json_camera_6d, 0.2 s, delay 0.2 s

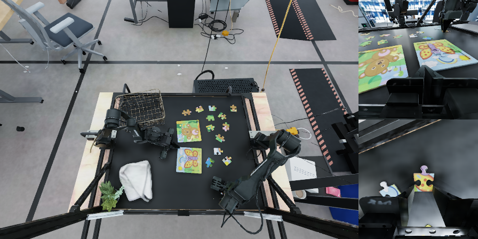R 258 381 811, 0 42 91, -94 -32 15, 39. L -9 172 907, 90 37 22, -27 88 -39, 0. Camera 910, 0 -42 -91
{"right": {"position": [0.258, 0.381, 0.811], "rotation": [-0.351, 0.849, -0.395, -0.936, -0.318, 0.150], "gripper": 0.039}, "left": {"position": [-0.009, 0.172, 0.907], "rotation": [0.342, -0.295, -0.892, -0.268, 0.879, -0.393], "gripper": 0.000}}

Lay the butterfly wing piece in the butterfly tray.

{"right": {"position": [0.257, 0.375, 0.796], "rotation": [-0.351, 0.848, -0.396, -0.936, -0.318, 0.149], "gripper": 0.035}, "left": {"position": [-0.010, 0.173, 0.909], "rotation": [0.354, -0.291, -0.889, -0.268, 0.879, -0.395], "gripper": 0.000}}
